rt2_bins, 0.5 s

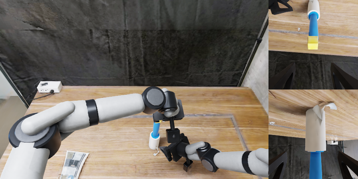R 457 -186 110, 62 50 -61, -63 78 0, 79. L 457 -141 327, 43 5 -90, -11 99 0, 55. Camera 12 -22 903, 71 -1 -70, -2 -100 0

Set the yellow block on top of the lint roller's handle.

0 128 128 128 128 128 128 29 129 129 128 128 128 128 96
